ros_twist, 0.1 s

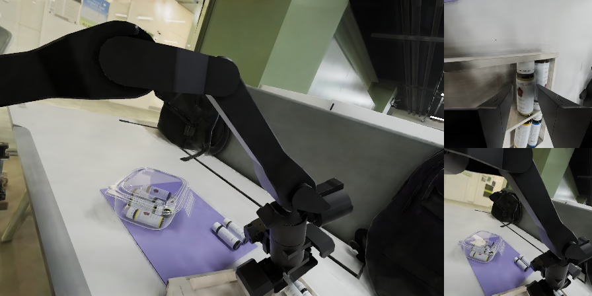R 550 -260 24, 49 -15 -86, 82 -25 51, 31. Camera 129 -321 318, 77 60 -23, 64 -69 34

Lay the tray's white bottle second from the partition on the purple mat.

twist: {linear: {x: 0.001, y: 0.002, z: 0.009}, angular: {x: 0.00, y: 0.00, z: 0.06}}
gripper: {position: 0.017}
